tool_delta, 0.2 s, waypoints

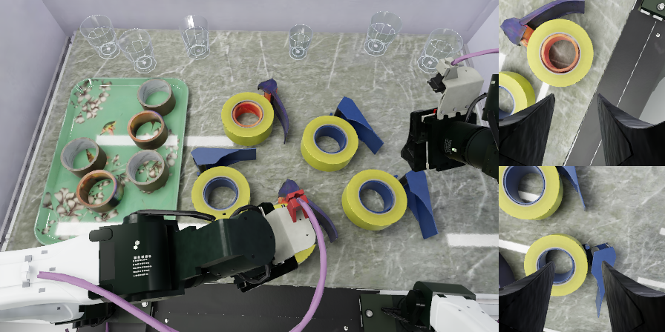R 302 546 273, -15 75 64, 97 0 23, 50. L 22 548 89, 66 71 25, 35 1 -94, 46. Camera 731, -1 92 40, 100 2 0

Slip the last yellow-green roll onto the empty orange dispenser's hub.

R500500500500500500499 L498500500499499500499
